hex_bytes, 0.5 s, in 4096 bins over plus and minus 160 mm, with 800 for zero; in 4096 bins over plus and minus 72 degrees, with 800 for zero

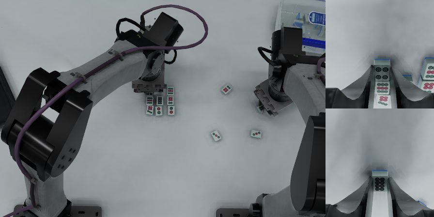R 250 841 288, 23 96 13, 47 1 -88, 15. L -39 843 332, 0 97 25, 100 1 -2, 16. Camera 860, -1 95 32, 100 1 0

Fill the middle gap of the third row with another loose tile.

8167F1801800800800E59800800800800800800A5C
